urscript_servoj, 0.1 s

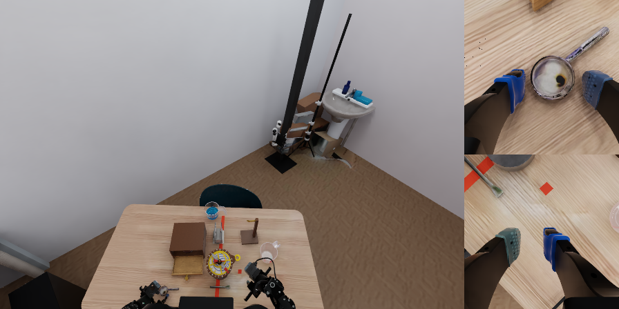R joints -24 64 -6 118 40 14 -33, 194 -158 145, 35 35 -87, 73 -69 2, 24. L joints -5 -58 68 56 -45 -13 -35, 166 270 14, 58 -39 -71, -57 -82 -1, 55. Camera -54 -70 1204, 71 1 -71, 2 -100 1
servoj([-0.4215, 1.1112, -0.0981, 2.0658, 0.7053, 0.2530, -0.5805]) # right
rq_move(192) # right
servoj([-0.0833, -1.0113, 1.1912, 0.9801, -0.7786, -0.2347, -0.6073]) # left
rq_move(108) # left

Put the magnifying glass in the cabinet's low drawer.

rq_move(190) # right
servoj([-0.0947, -0.9968, 1.1924, 0.9624, -0.7660, -0.2393, -0.6136]) # left
rq_move(105) # left
